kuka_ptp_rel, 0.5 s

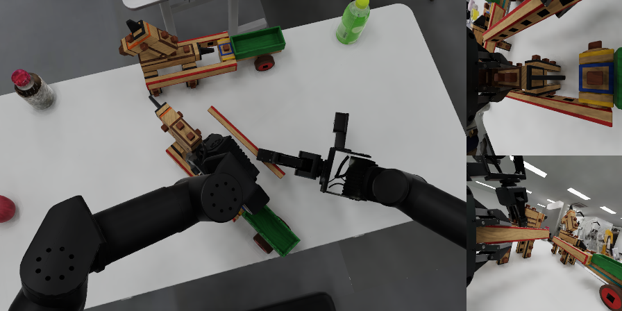R joints -34 -42 70 -73 -115 15 34, 483 -86 112, 48 87 -9, 20 -21 -96, 31. L joints -78 16 -113 -86 -35 25 -73, 523 52 121, 43 26 -86, -50 86 0, 31. Camera 239 46 1045, 27 -7 -96, -25 -97 0

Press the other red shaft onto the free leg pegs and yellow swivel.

R: PTP_REL {A1 -0.27, A2 9.22, A3 0.64, A4 16.16, A5 -7.09, A6 9.95, A7 8.31}
R: GRIP(0.0)
L: GRIP(0.0)
